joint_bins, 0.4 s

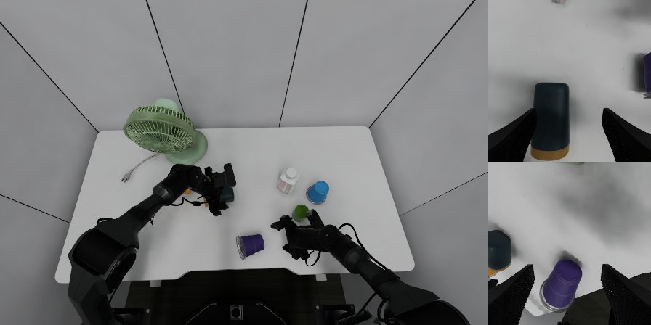R joints 16 88 -31 55 27 23, 245 -152 77, 24 45 -86, -75 -48 -46, 75. L joints -29 116 -86 -19 50 60, 374 40 97, 9 -36 -93, -97 -22 0, 76. Camera 79 -19 885, 47 -2 -88, -1 -100 2

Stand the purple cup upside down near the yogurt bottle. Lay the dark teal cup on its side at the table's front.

124 146 108 128 165 160 194 139 144 114 129 133 141 192
